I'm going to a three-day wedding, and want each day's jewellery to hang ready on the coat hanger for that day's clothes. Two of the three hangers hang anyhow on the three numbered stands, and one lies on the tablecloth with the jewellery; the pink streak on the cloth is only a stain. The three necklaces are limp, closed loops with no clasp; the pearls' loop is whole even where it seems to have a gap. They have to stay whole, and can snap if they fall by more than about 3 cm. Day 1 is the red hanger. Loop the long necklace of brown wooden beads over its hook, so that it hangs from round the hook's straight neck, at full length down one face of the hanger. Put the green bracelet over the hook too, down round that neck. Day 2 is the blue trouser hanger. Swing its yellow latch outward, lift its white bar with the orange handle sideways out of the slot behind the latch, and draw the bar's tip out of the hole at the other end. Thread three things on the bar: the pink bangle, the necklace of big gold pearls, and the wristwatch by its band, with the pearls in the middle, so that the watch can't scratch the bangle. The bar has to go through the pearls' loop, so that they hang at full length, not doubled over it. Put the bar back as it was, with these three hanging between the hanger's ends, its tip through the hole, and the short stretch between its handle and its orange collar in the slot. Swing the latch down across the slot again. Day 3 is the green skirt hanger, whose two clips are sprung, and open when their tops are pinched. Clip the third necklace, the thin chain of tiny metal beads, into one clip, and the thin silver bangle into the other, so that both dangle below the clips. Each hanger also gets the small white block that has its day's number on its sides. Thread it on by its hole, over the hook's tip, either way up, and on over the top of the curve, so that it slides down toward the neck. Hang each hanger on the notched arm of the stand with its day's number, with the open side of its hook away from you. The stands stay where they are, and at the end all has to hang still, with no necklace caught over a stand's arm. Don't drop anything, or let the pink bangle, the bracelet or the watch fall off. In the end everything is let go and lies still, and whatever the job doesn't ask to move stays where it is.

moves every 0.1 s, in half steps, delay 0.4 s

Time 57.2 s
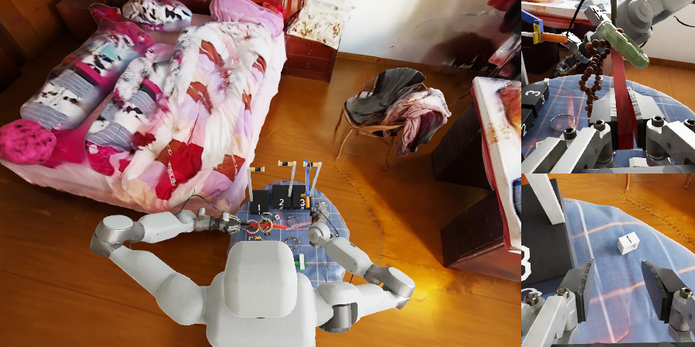C558 R573847411523568570595500469043e615772290 L485799364598520500503482402010e369716324

R509508507500504498500
R509508507500504500500
R509508507502506500500
R507506507
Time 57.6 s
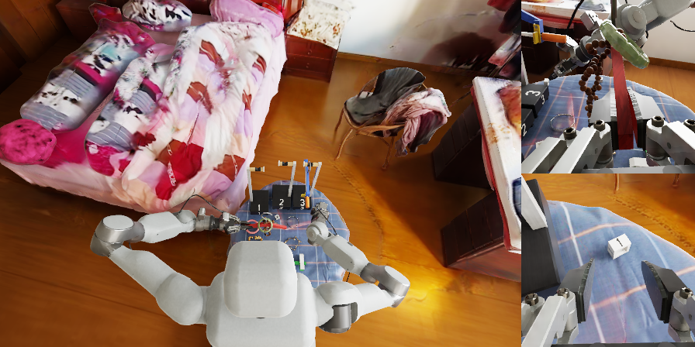C558 R575849413527567569594499465043e613775292 L485799364598520500503482402010e369716324

R504504503
hold
hold
hold
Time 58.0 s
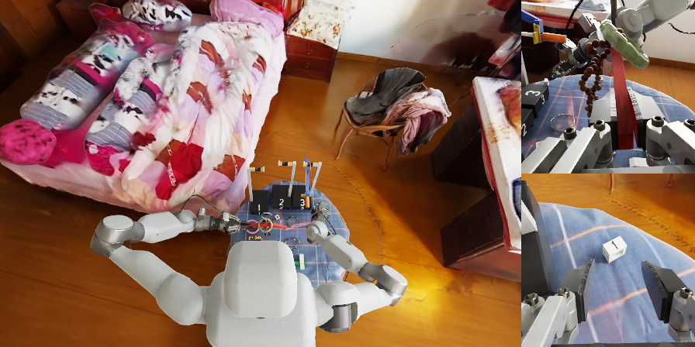C558 R577851414529567568592498462043e612776293 L485799364598520500503482402010e369716324

R502502504500484500500
R505506507500468500500
R520508502500462496500
R518512498498462496500
R518514498498462496500
